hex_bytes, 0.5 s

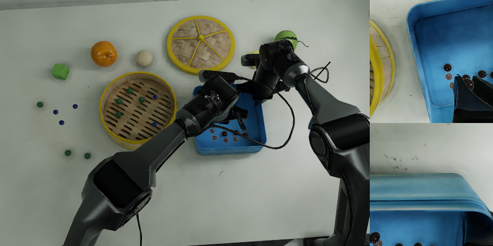R 205 830 381, 1 100 -8, 100 -1 5, 3. L 77 767 307, 7 98 18, 98 -4 -17, 15. Camera 855, -1 94 35, 100 1 0

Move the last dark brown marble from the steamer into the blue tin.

800800800800800800FFF78D8759AD87C7C5790E98
